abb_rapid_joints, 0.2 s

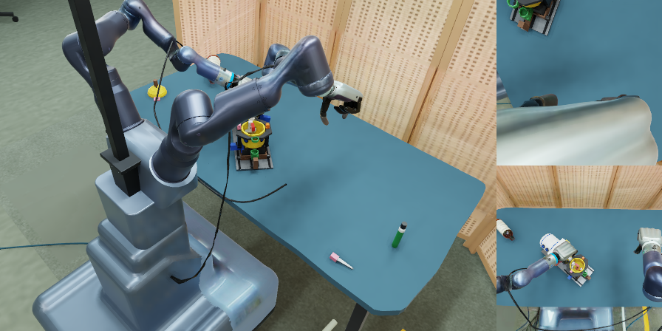R joints 64 -46 42 -113 46 72 -88, 463 -280 286, 6 17 -98, 96 -29 1, 55, tips -13 84 129, -27 129 150, -30 77 98, -43 78 81, -58 81 72. L joints -62 -77 -28 -95 14 22 76, 437 37 141, -15 -21 -97, 77 -64 2, 30, tips -3 90 118, 15 115 147, 17 78 90, 32 83 76, 51 85 69. Camera -399 -758 994, 52 50 -69, 70 -71 1
T_ROB_R: MoveAbsJ [64.2,-45.9,42.5,-112.9,45.7,72.3,-88.3], vmax, fine, tool0;
T_ROB_R: g_MoveTo 55.4;
T_ROB_R: Set_thumb [-12.8,83.9,129.3];
T_ROB_R: Set_index [-26.6,129.3,149.8];
T_ROB_R: Set_middle [-29.7,76.6,97.7];
T_ROB_R: Set_ring [-42.8,78.3,81.2];
T_ROB_R: Set_little [-58.4,81.0,72.2];
T_ROB_L: MoveAbsJ [-62.1,-77.3,-28.3,-95.0,14.0,21.9,76.1], vmax, fine, tool0;
T_ROB_L: g_MoveTo 29.8;
T_ROB_L: Set_thumb [-2.7,90.5,118.5];
T_ROB_L: Set_index [15.4,114.9,147.3];
T_ROB_L: Set_middle [16.8,78.2,90.4];
T_ROB_L: Set_ring [31.8,83.3,75.8];
T_ROB_L: Set_little [50.5,85.5,68.5];

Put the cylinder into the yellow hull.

T_ROB_R: MoveAbsJ [63.0,-46.3,42.0,-113.9,43.8,73.4,-85.4], vmax, fine, tool0;
T_ROB_R: g_MoveTo 30.2;
T_ROB_R: Set_thumb [-11.9,87.4,125.3];
T_ROB_R: Set_index [-27.0,123.5,149.1];
T_ROB_R: Set_ring [-42.9,78.2,81.4];
T_ROB_L: MoveAbsJ [-63.1,-75.2,-28.1,-96.4,12.4,22.0,75.9], vmax, fine, tool0;
T_ROB_L: g_MoveTo 35.3;
T_ROB_L: Set_thumb [-2.8,90.8,117.8];
T_ROB_L: Set_index [15.4,114.1,147.1];
